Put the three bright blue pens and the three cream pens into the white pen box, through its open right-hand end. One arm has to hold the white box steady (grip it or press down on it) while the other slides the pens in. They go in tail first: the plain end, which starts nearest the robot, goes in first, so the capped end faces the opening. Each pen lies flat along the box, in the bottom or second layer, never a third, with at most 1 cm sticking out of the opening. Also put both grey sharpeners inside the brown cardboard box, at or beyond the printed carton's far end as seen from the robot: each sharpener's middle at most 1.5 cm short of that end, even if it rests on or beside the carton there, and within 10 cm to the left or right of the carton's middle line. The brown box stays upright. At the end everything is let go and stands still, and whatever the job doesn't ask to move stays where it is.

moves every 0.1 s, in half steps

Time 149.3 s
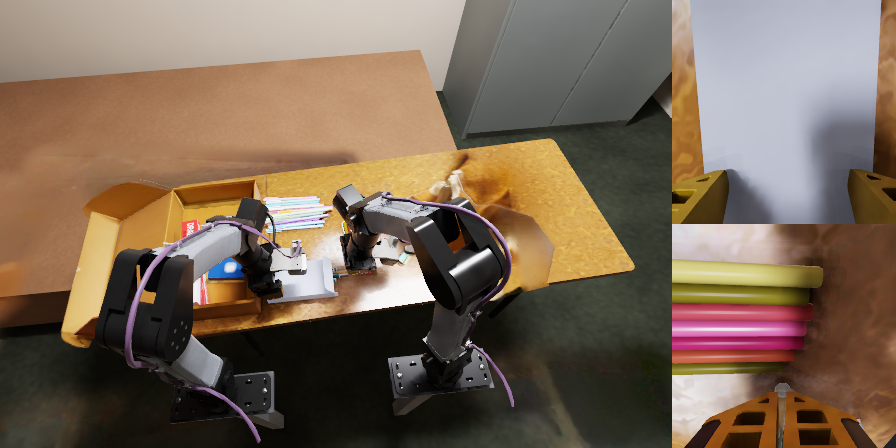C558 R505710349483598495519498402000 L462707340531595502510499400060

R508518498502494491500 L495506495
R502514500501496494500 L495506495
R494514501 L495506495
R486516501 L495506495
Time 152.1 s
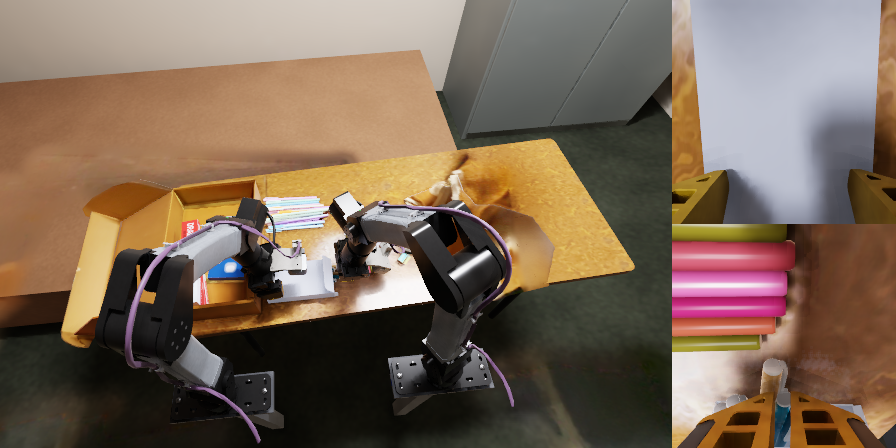C558 R499712346472596494517499402004 L462707340531595502510499400060

R501512494500498498500 L495506497
R490512492498500500500 L495506495
R482510492498500502500 L495506497
R473510492497502505500 L495506495
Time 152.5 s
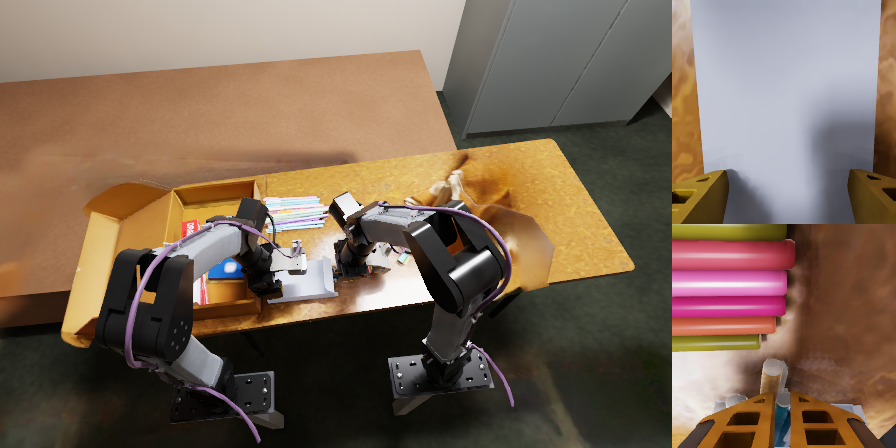C558 R498712346472596494517499402004 L462707340531595502510499400060

R465512491497502507500 L495506495
R459512493498504509500 L495506497
R466512495498504509500 L495506497
R475510498496502509500 L495506495
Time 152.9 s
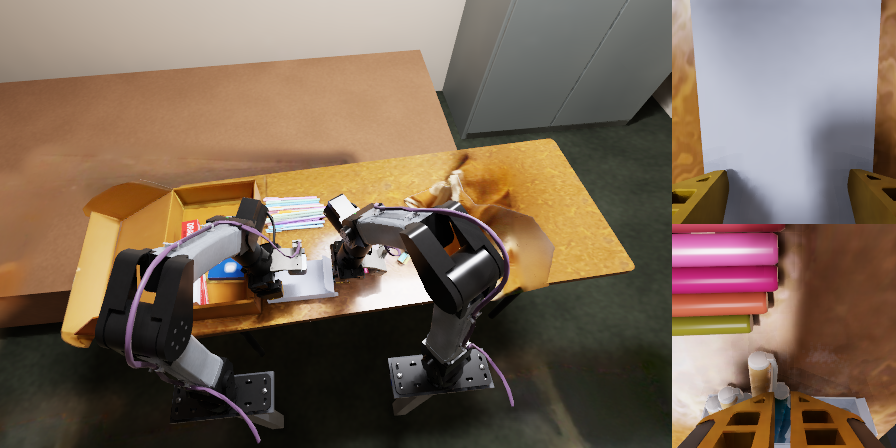C558 R496712345472596494516499401004 L462707340531595502510499400060

R478510495495500507500 L495506495
R478510495497500507500 L495506497
R491502496496500511500 L495506495
R505494497495502513500 L495506495
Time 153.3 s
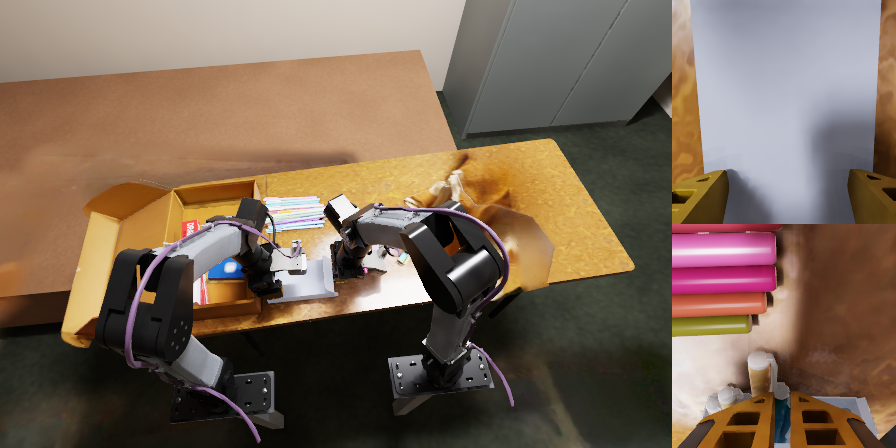C558 R496712345471595494515499401004 L462707340531595502510499400060

R512488499495502522500 L495506495
R517480502496502528500 L495506495
R522472505496502538500 L495506495
R521462512498502546500 L495506495
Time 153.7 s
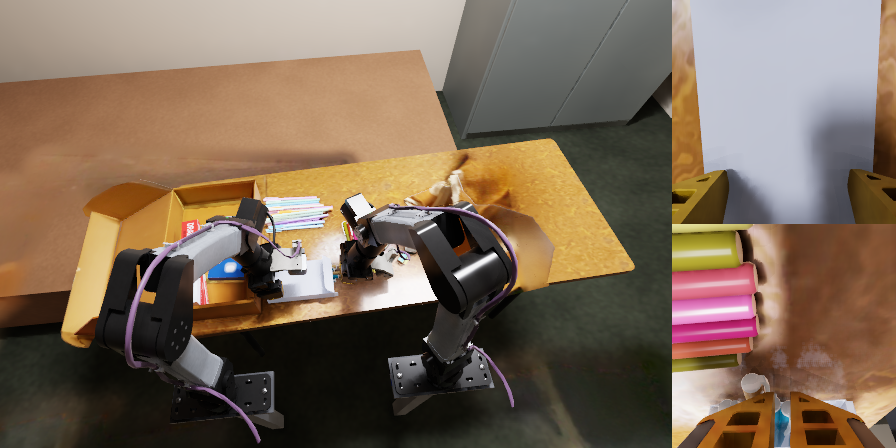C558 R500712345460591491510495401004 L462707340531595502510499400060

R514454517502500555500 L495506495
R508450519505498558500 L495506497
R503452514504496554500 L495506497
R501452512505496550500 L495506495
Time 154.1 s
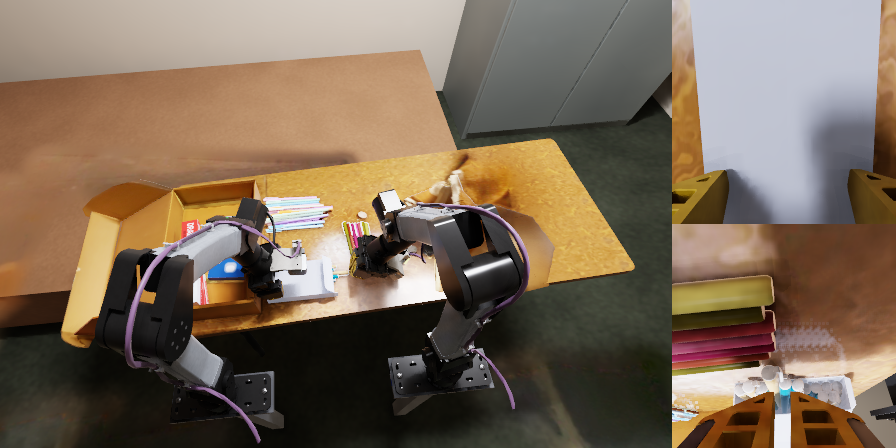C558 R505709347440579491507494400004 L462707340531595502510499400060

R494460510506494537500 L495506495
R491470504508494525500 L495506497
R490478500505494515500 L495506495
R492482500505496511500 L495506495
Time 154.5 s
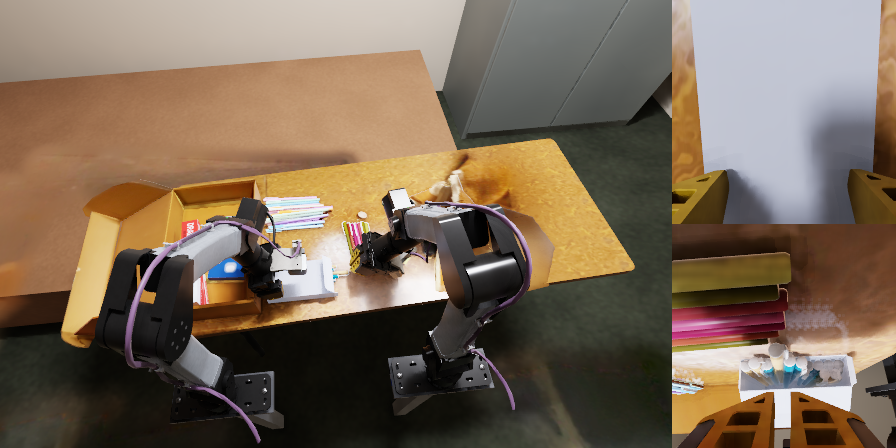C558 R505706348432573491508496400004 L462707340531595502510499400060

R494484501506498509500 L495506495
R495486503506498507500 L495506497
R497488503505498505500 L495506497
R497488505505498505500 L495506497
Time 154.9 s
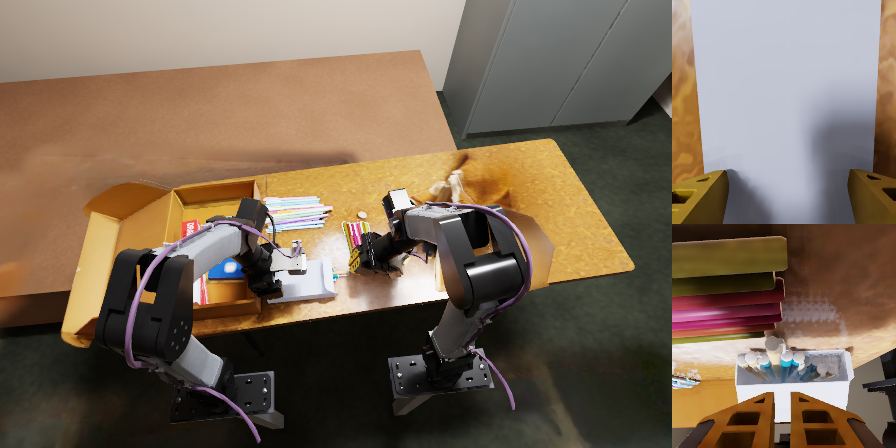C558 R504705347431571491510497401004 L462707340531595502510499400060

R499490504 L495506497
R499494504 L495506495
R501498504 L495506497
L495506495
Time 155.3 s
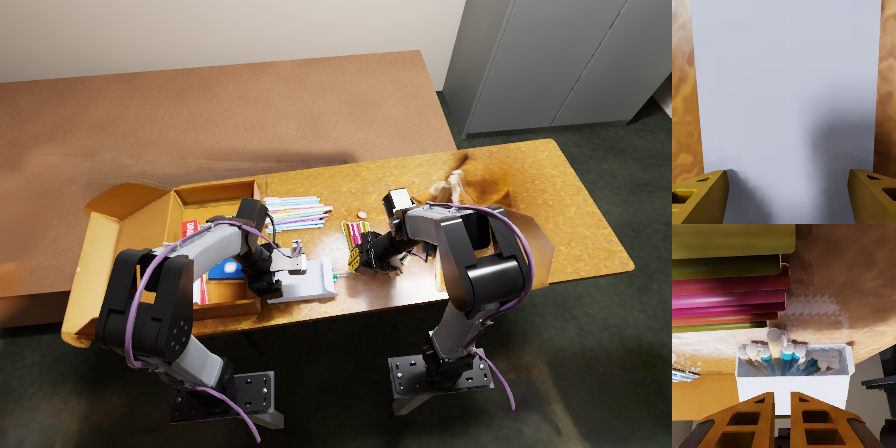C558 R504704348430570491510498401004 L462707340531595502510499400060

L495506497
L495506497
L495506495
L495506495
R498504502502500489514 L495506497
R497508503502500481514 L495506495
R495512503505498468508 L495506495
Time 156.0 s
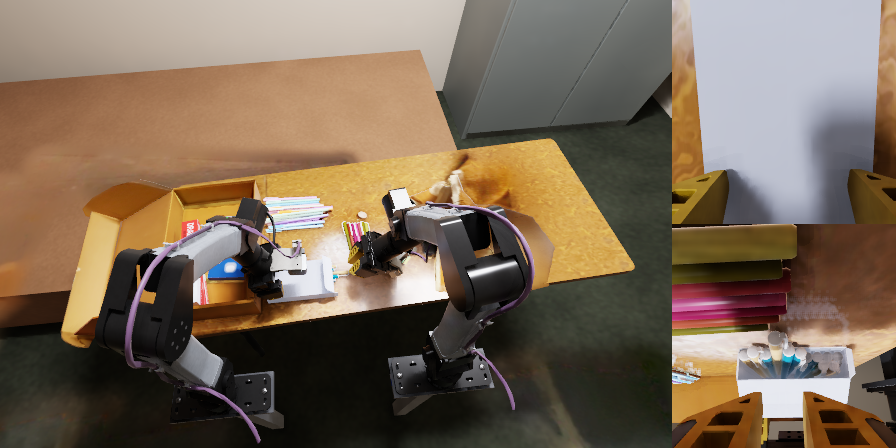C558 R503705348432572491511498401017 L462707340531595502510499400060

R491516506504498456500 L495506495
R494516510507500449500 L495506497
R500520508504504446500 L495506497
R507526503503506442500 L495506495
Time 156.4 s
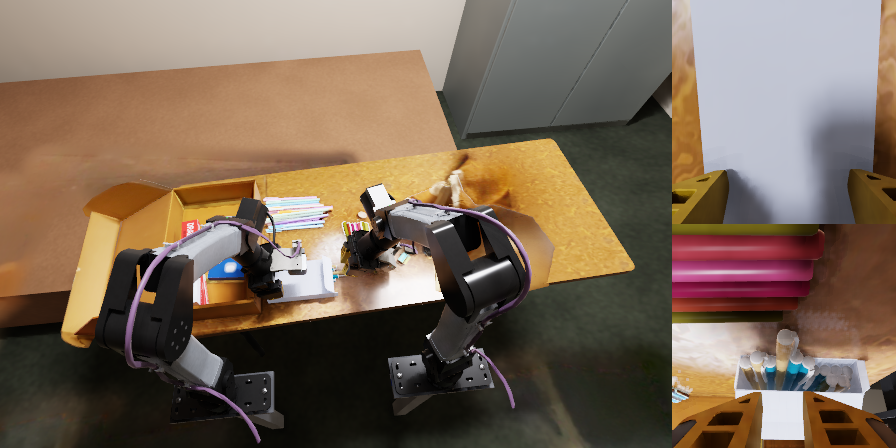C558 R499706349446584493515502401017 L462707340531595502510499400060

R510528500501506440500 L495506497
R513530501499506443500 L495506497
R518534500498508445500 L495506497
R524532497496508456500 L495506495
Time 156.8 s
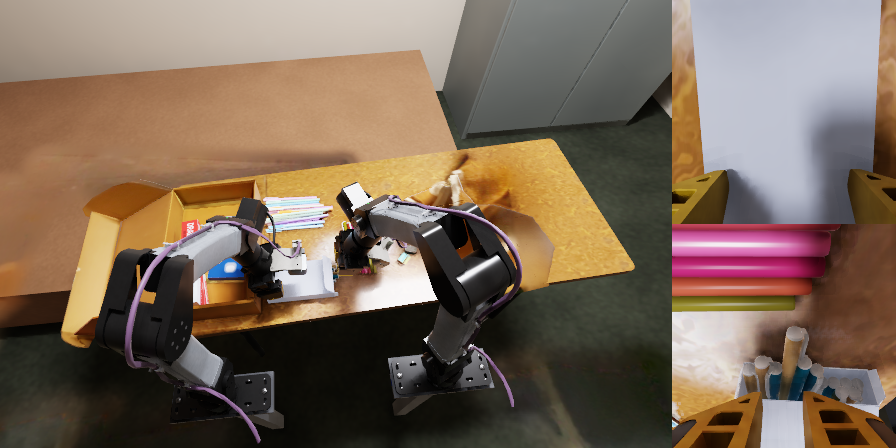C558 R497707349463593496517502401017 L462707340531595502510499400060

R527526494495508468500 L495506497
R526520496495508477500 L495506497
R522518497496506480500 L495506495
R518522498496506482500 L495506495
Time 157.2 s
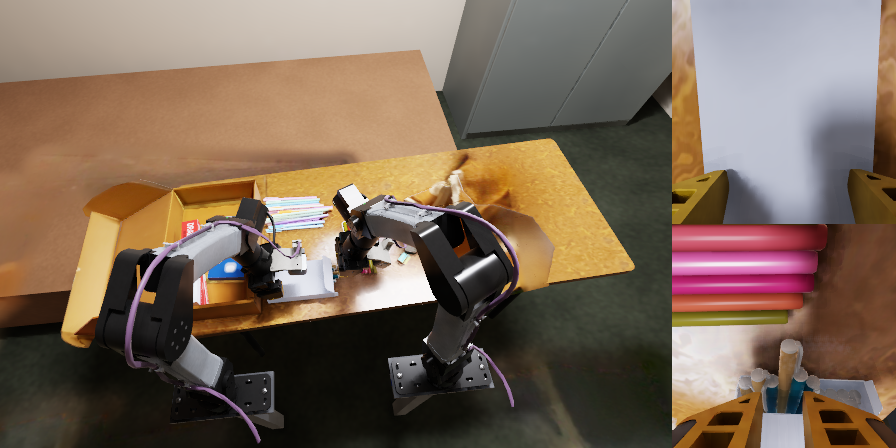C558 R498708349468595496515501401017 L462707340531595502510499400060

R518526496496506482500 L495506497
R514528497497504486500 L495506495
R511528495497502488500 L495506495
R509530496498502490500 L495506495
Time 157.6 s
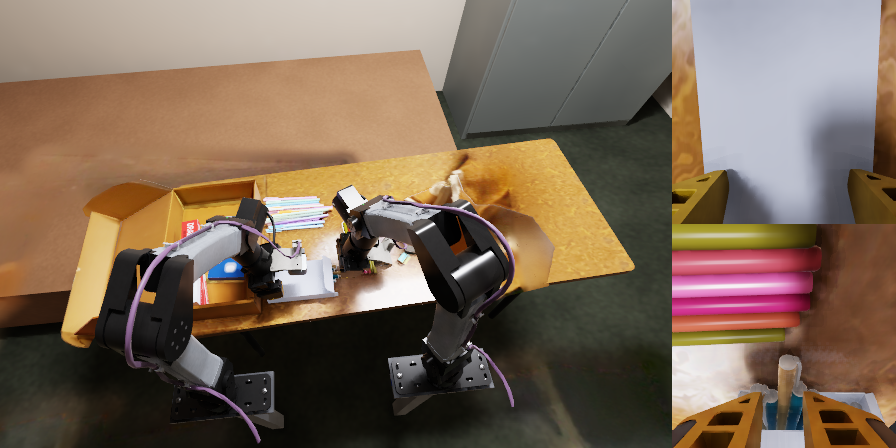C558 R499710349471595495514500401017 L462707340531595502510499400060

R507532496498502490500 L495506495
R507530496498502492500 L495506495
R507526496500500492500 L495506495
R507522494500500492500 L495506495
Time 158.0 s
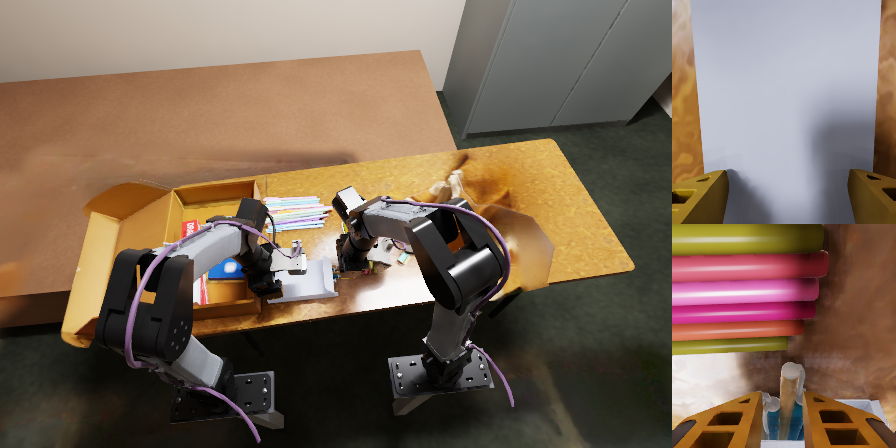C558 R499711349471595495514499401017 L462707340531595502510499400060

R509522494498500492500 L495506497
R508522492498500492495 L495506495
R508522492498500492495 L495506495
R508518492498500492492 L495506495
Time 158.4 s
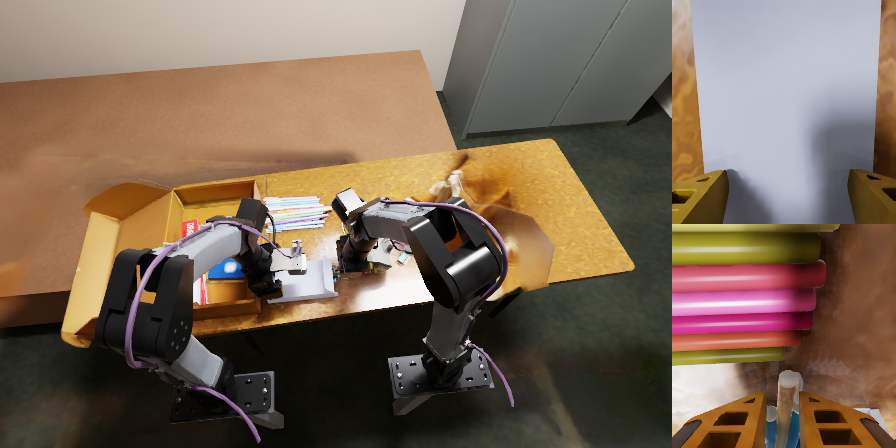C558 R500713349472596495514499401012 L462707340531595502510499400060

R505510497499502494493 L495506497
R504504499502502498495 L495506497
R504504499500502498495 L495506497
R504504499500500498495 L495506495
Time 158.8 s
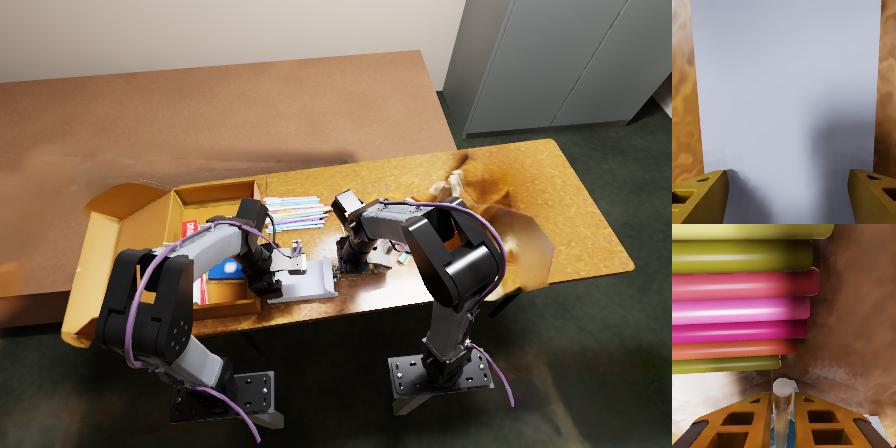C558 R500713349473596495514498401008 L462707340531595502510499400060

R504502499500500498495 L495506495
R504498499501500496505 L495506495
R502492500501500494500 L495506497
R502488500500500492500 L495506497
R500484500502500489500 L495506497
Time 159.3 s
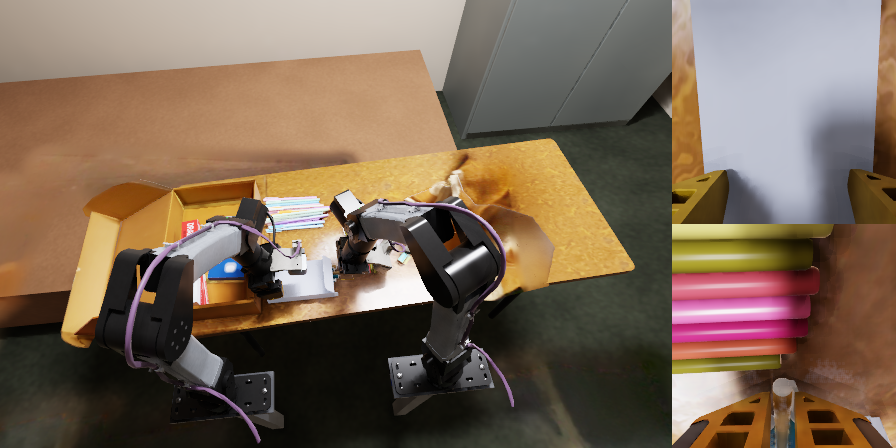C558 R500713349475597496513499401008 L462707340531595502510499400060

R494484499500500492500 L495506497
R489484498499500494500 L495506497
R485484499 L495506495
R481486498 L495506497
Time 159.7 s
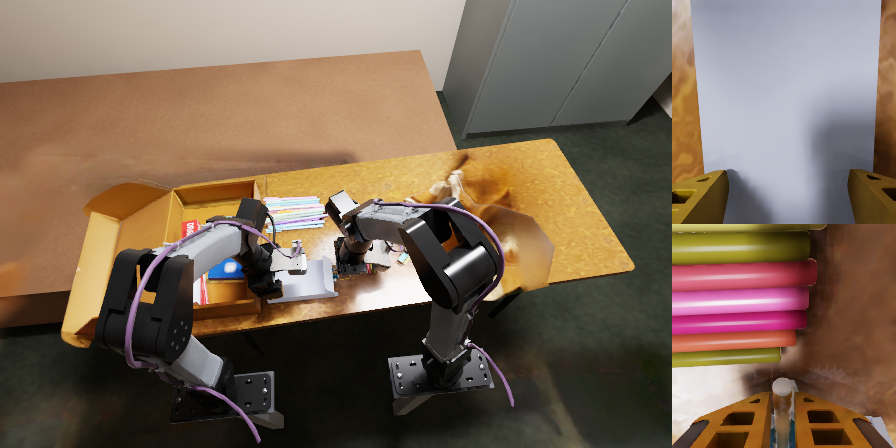C558 R499713349479598497512500401008 L462707340531595502510499400060

R475486498 L495506497
R475486498 L495506497
R477486499 L495506495
R481486498 L495506497
